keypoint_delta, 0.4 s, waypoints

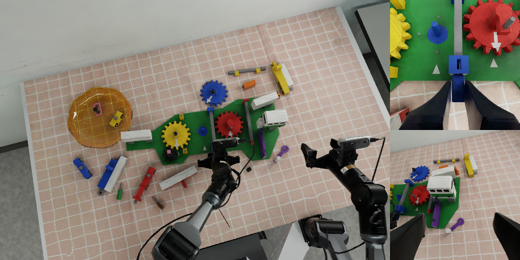R 375 922 197, -22 69 69, 97 13 18, 90. L 79 1129 209, -5 86 51, 99 -1 10, 16. Camera 1180, 0 97 26, 100 0 0

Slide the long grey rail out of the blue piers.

R500500500504500501496500499 L502498484483502496516502499
